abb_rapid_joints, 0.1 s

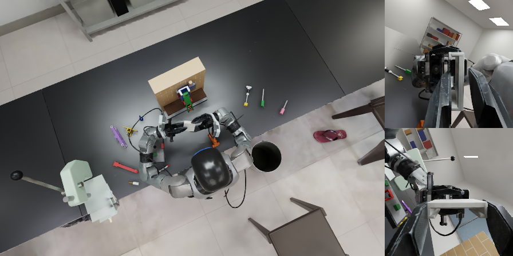R joints -28 -26 11 3 14 -62 52, 224 -16 217, -3 94 33, 33 -30 89, 56. L joints -45 45 -18 -1 -81 42 -68, 235 12 224, -25 -92 31, -83 37 42, 17. Camera 17 69 1189, 20 -8 -98, -41 -91 -1
T_ROB_R: MoveAbsJ [-27.8,-26.1,11.1,3.4,13.8,-62.2,51.6], vmax, fine, tool0;
T_ROB_R: g_MoveTo 56.4;
T_ROB_L: MoveAbsJ [-44.6,45.0,-17.7,-0.7,-80.7,42.1,-67.8], vmax, fine, tool0;
T_ROB_L: g_MoveTo 16.6;

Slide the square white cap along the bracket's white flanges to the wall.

T_ROB_R: MoveAbsJ [-27.6,-29.2,10.5,-0.5,15.5,-58.1,51.0], vmax, fine, tool0;
T_ROB_R: g_MoveTo 44.2;
T_ROB_L: MoveAbsJ [-44.9,45.9,-17.8,1.0,-80.0,41.9,-70.1], vmax, fine, tool0;
T_ROB_L: g_MoveTo 16.9;
